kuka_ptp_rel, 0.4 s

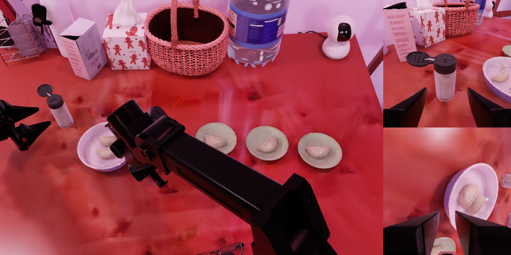R joints 47 148 132 -40 -2 88, 409 173 51, 34 44 -83, 52 65 56, 23. L joints 27 130 83 -3 63 46, 510 403 69, 68 -65 -35, -69 -72 1, 59. Camera 8 -18 708, 60 6 -79, 6 -100 -3

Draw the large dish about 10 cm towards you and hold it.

R: PTP_REL {A1 -0.01, A2 6.72, A3 8.11, A4 -1.19, A5 -0.04, A6 -0.03}
R: GRIP(0.0)
L: GRIP(58.3)
